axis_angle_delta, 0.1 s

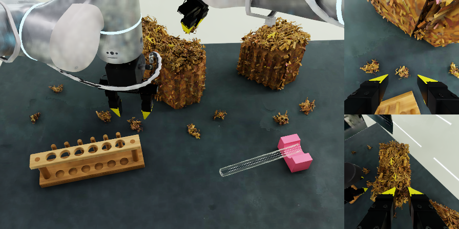R 792 -16 214, 23 27 -94, 77 -64 0, 21. L 649 135 60, 0 0 -100, -16 -99 0, 57. Camera 90 17 692, 66 2 -75, 0 -100 -3

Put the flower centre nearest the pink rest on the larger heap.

right position: 1.1 2.1 -0.5; rotation: 0.13 0.05 0.99 1.0; gripper: 0.0
left position: 0.0 0.0 0.0; rotation: 0.45 -0.77 -0.45 0.1; gripper: 5.8
